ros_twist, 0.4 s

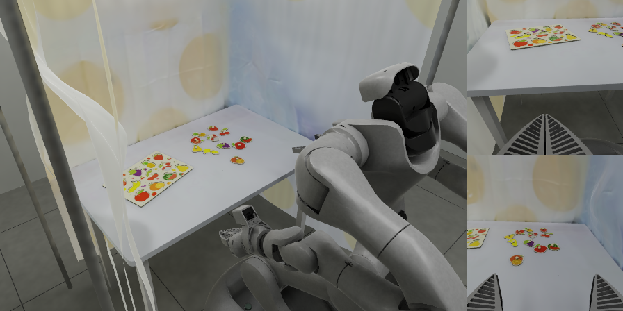R 218 -259 168, 93 1 -36, 1 -100 2, 119. L 147 205 68, 82 -7 -57, -8 -100 0, 0. Base. Camera -460 699 895, 62 -55 -56, -66 -75 0

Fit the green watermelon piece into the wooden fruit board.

right_twist: {linear: {x: 0.000, y: 0.000, z: 0.000}, angular: {x: 0.00, y: 0.00, z: 0.00}}
right_gripper: {position: 0.119}
left_twist: {linear: {x: 0.000, y: 0.000, z: 0.000}, angular: {x: 0.00, y: 0.00, z: 0.00}}
left_gripper: {position: 0.000}
cmd_vel: {linear: {x: 0.048, y: 0.008}, angular: {z: 0.009}}
